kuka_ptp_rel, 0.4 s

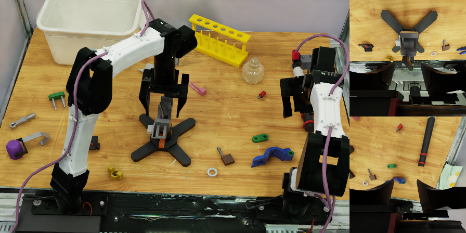R joints -10 59 50 -49 -11 -17, 239 -326 158, 56 9 -82, 17 -99 0, 67. L joints -43 114 105 -83 0 -38, 239 57 151, -3 2 -100, -6 -100 -2, 79. Camera -668 0 1199, 64 2 -77, 3 -100 0

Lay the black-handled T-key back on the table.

L: PTP_REL {A1 -0.23, A2 -0.33, A3 -0.24, A4 -0.18, A5 -0.62, A6 -2.48}
L: GRIP(79.7)
